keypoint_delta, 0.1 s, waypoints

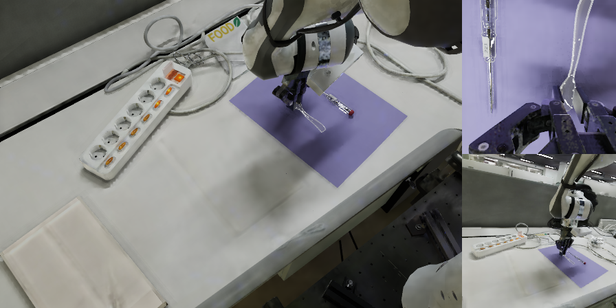R 146 840 607, 5 100 -6, -70 -1 -71, 19. Camera 872, 0 87 49, 100 0 0

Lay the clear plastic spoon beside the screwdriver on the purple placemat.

R501509505487499488514500515
